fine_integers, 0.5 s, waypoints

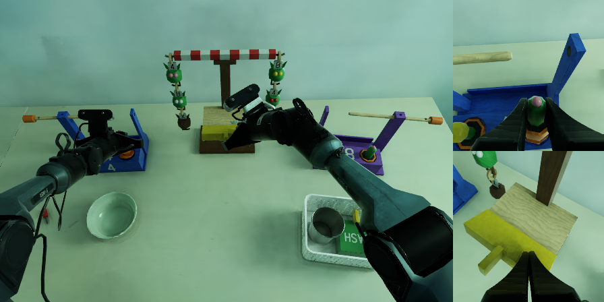R 472 -40 190, 54 38 -75, 59 -81 2, 0. L 504 287 124, 77 -2 -64, -2 -100 0, 21. Camera 16 -12 766, 56 1 -83, 0 -100 -2
47228,-3985,18979,-26261,-8654,-10026,0,50352,28714,12412,28375,-329,13237,2086

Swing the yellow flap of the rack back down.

46499,-4144,17995,-26115,-8429,-10103,0,50485,28663,12081,28412,-492,13173,1004
